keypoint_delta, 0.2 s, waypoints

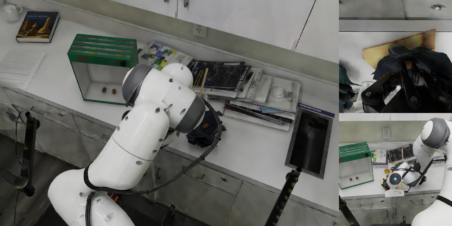R -65 1194 824, 23 83 51, -91 0 41, 17. Camera 1227, 0 80 60, 100 0 0

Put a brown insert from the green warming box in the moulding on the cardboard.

R500502499484502505515502491
